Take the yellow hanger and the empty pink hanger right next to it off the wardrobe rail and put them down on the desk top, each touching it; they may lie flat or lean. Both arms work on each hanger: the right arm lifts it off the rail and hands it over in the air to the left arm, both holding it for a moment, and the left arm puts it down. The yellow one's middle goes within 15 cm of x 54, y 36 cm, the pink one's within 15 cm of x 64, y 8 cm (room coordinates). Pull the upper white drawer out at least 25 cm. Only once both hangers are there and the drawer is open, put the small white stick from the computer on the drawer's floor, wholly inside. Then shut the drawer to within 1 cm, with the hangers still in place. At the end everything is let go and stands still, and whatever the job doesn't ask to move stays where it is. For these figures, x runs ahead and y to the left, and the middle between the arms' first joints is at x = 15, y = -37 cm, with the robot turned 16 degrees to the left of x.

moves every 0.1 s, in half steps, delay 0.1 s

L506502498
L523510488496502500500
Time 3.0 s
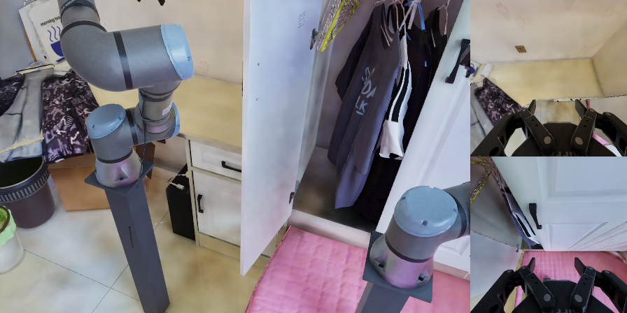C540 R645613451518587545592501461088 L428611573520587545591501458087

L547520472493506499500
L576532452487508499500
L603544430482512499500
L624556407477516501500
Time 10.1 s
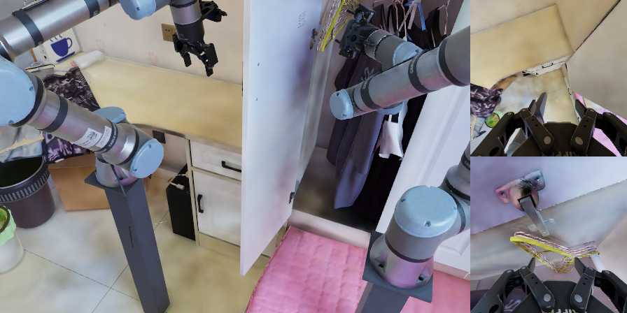C540 R580617545469507595523404515088 L470639508511598513576500435087

R521556524531514455500
R518546517524512464500
R513532510517510474500
R509520505510506483500
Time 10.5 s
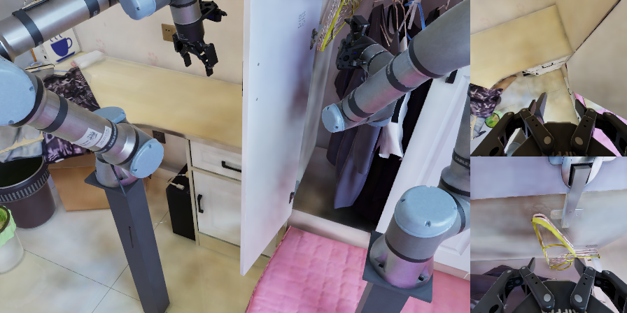C540 R582624549474499597504400500088 L470639508511598513576500435087

R505512502507504491500
R503506501
hold
hold
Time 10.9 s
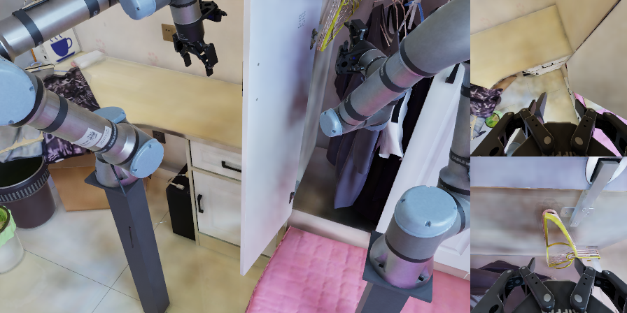C540 R583626549476497597498400496088 L470639508511598513576500435087

hold
hold
hold
hold
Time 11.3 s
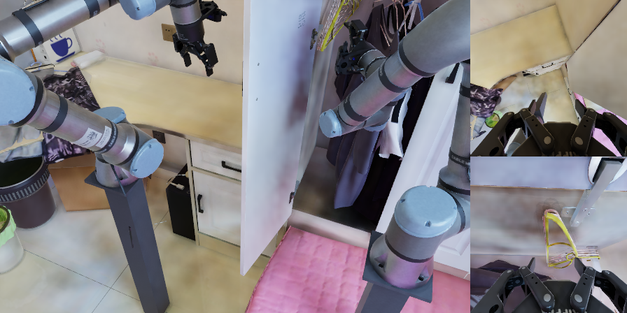C540 R583626549477497597498400496088 L470639508511598513576500435087

R499500507498500501460
R495502515498500501460
R495504524497498499460
R492506529
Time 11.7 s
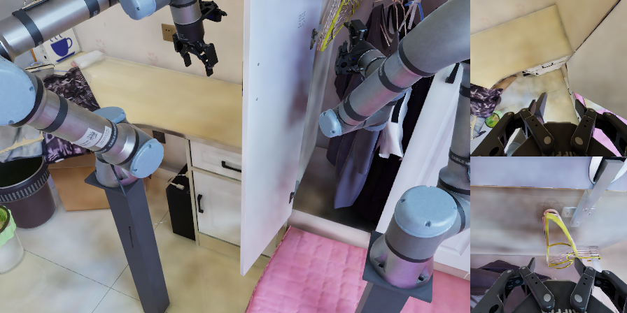C540 R583626550477497597498400497076 L470639508511598513576500435087

R493506531497498499460
R492506533497500499460
R492504533500500500470
R492502533500500500469
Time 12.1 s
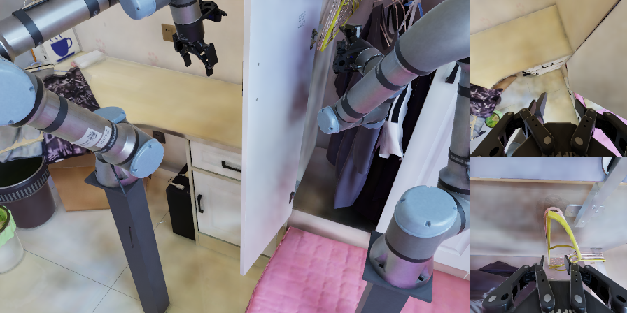C540 R582627553476498597498400497043 L470639508511598513576500435087

R495502526500500500478
R496500523500500500493
R497500520
R497500519
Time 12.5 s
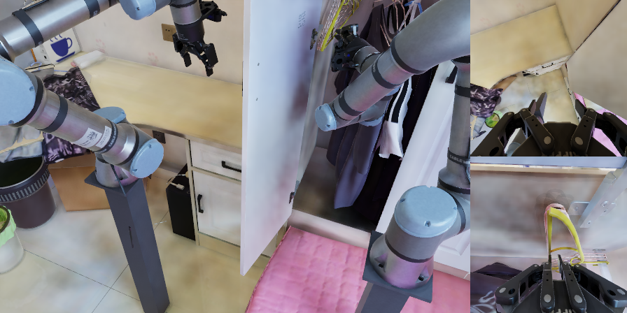C540 R581627557476498597498400497017 L470639508511598513576500435087

R496500517
R498500512
R499500509
R500500504500500500483
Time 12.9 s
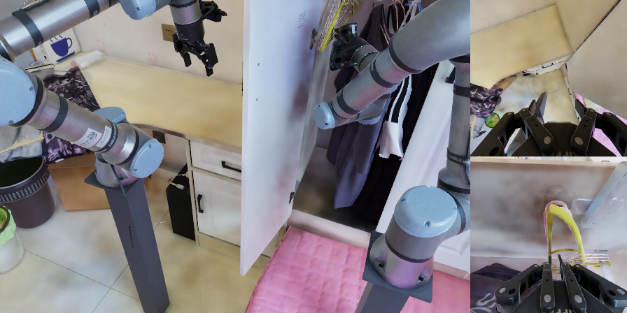C540 R581628559476498597498400497017 L470639508511598513576500435087

R502498504500500500483
R501498502500500500483
hold
R501498502500500500494
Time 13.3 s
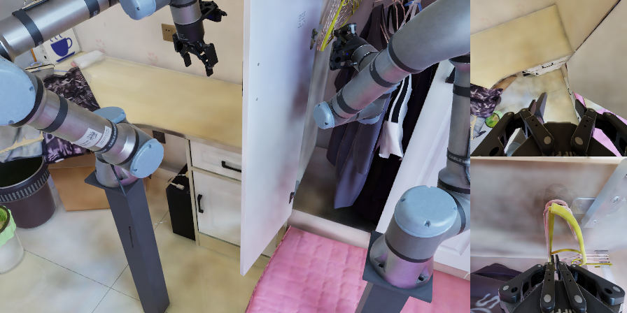C540 R581628559476498597498400497006 L470639508511598513576500435087

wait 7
R505494496
R510486494
R512478493507500497496
R514472492513500495496
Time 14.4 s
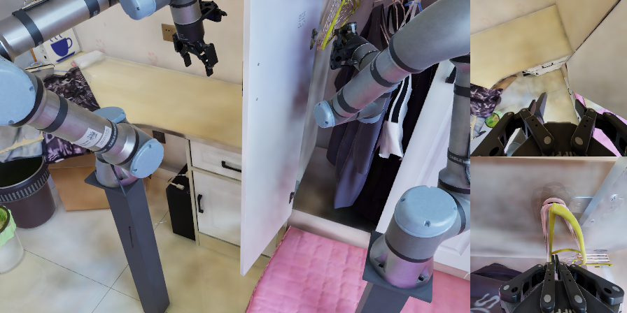C540 R581627559476498597498400497005 L470639508511598513576500435087

R510468494520500492496
R509464494526500489496
R506472498521500489496
R504482498516500491496
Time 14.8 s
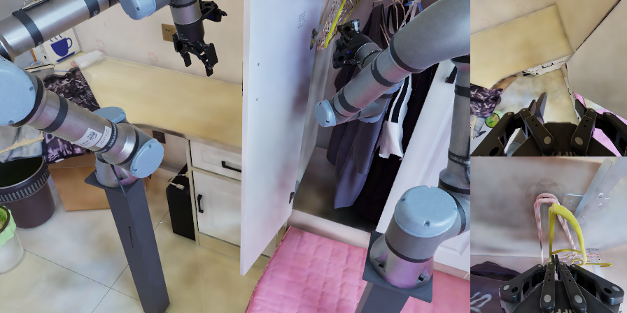C540 R583622558476490597494401489005 L470639508511598513576500435087

R502490499509500494496
hold
hold
hold
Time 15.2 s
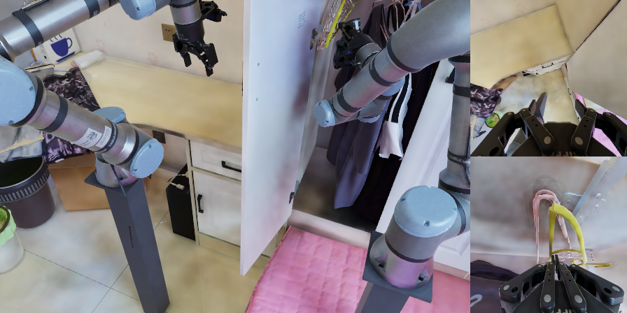C540 R583621558476487596492401485005 L470639508511598513576500435087

hold
hold
R497502493 L499500487499504498460
R495502483 L498500475501506497460
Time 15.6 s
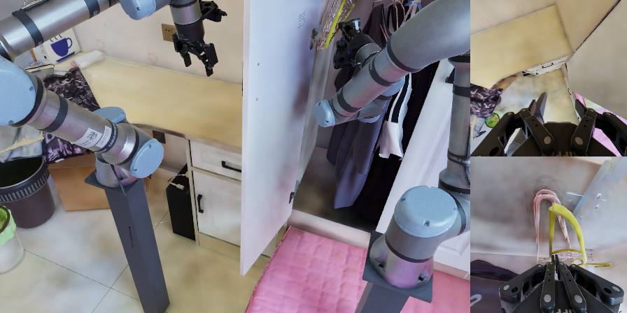C540 R583621558476487596492402485005 L470639508511598513576500435087

R492502475 L498500464502510495460
R492500475 L499500466503508497490
R491498471 L499500461502510495466
R490498470 L499498460502510495482
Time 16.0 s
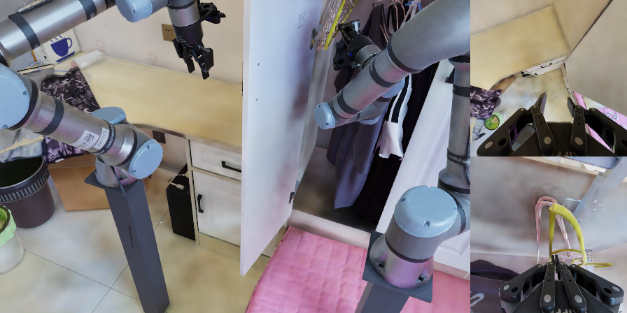C540 R582621556476487596492401485005 L470639505513598514574500432053

R491498467 L500498457504512494493
R491498471 L500498463502510495493
R492498471 L499498461502510495500
R492498469 L499498460502510495500
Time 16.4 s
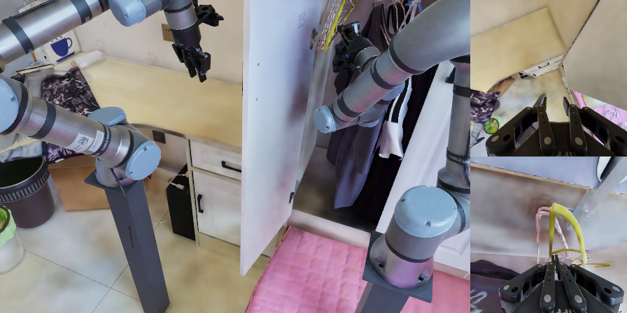C540 R581621552476487596492401485005 L470639500516598514571499429040

R491498467 L500498457504512494500
R491498471 L500500463502510495500
R490498470497498503496 L499500461504510494500
R490500470 L499500460504510494500
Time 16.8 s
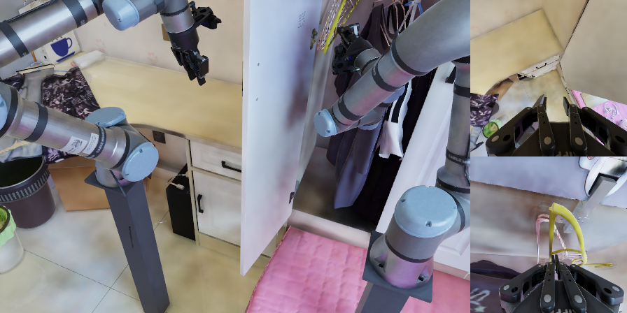C540 R580621549476487596492401485005 L470639495518597514568498426040

R491500467495498504496 L500498457504512494500
R491500471494498502496 L500498463503510497500
R492500471493498503496 L499498461502510495500
R492502469493496503496 L499498460502510495500
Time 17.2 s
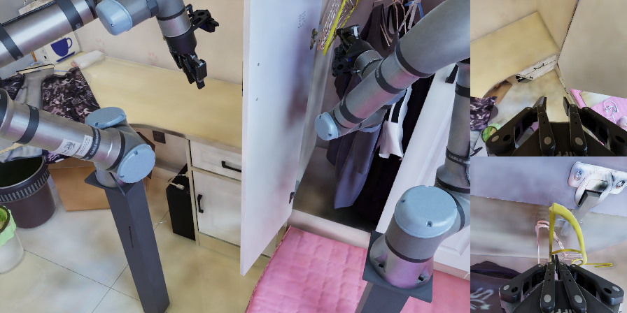C540 R579621546475489596493401486005 L470639490521597515564498423040

R491502467491496504496 L500498457504510494500
R492502471493496505496 L498498464504510494500
R492502471491496506496 L499498461504510494500
R492502469491496506496 L499498460504510494500
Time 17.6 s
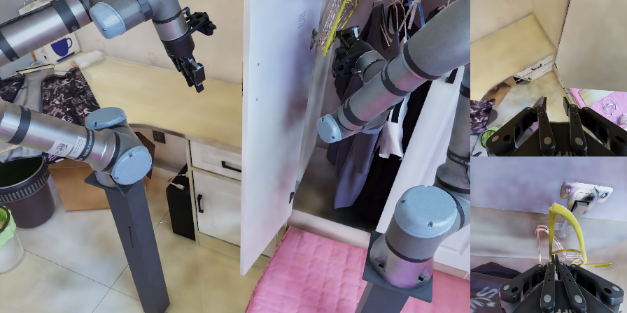C540 R578621542473492596495401490005 L470639485524596515560497420040

R491502467489496505496 L500498457504512494500
R491500473491496504496 L498500464503510497500
R491502471491496504496 L499500461502510495500
R490502470491496504496 L499500460502510495500
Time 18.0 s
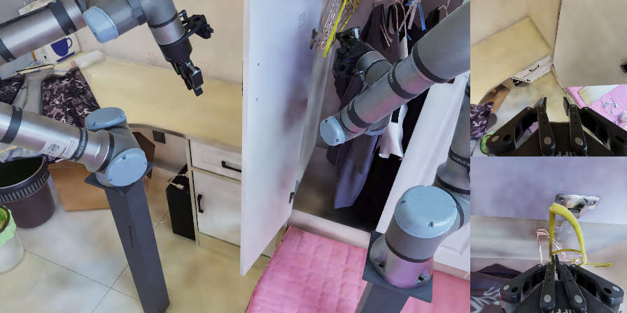C540 R577622538472495596497400494005 L470639480526595515557497418040

R491502467489496505496 L498498458504510494500
R492502471491496504496 L498498464502510495500
R492502471491496506496 L499498461504510494500
R492502469491496506496 L499498460504510494500
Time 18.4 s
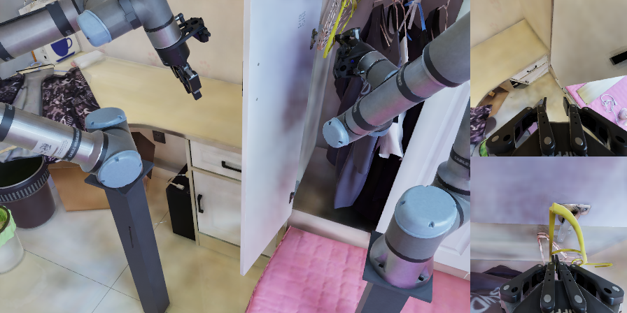C540 R576622535470498596498400497005 L470639476529595515554497416040

R491502467491496506496 L500498457504512494500
R492502471491496504496 L498498464502510495500
R492502471491496504496 L499498461502510495500
R492502469491496504496 L499498460502510495500
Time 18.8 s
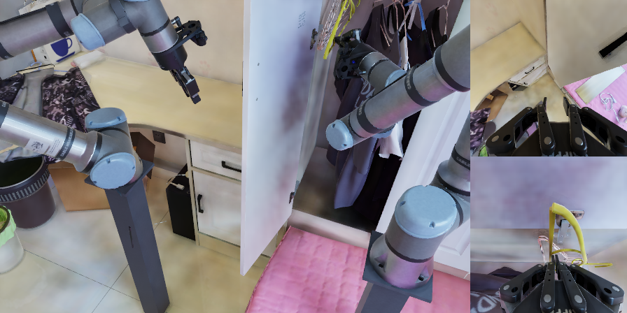C540 R575622532469500595500400501005 L470639471531594515550497413040

R491502467489496505496 L499498455504510494500
R493502473491496504496 L498500464502510495500
R492502471489496505496 L499500461504510494500
R492502469490496506496 L499500461504510494500
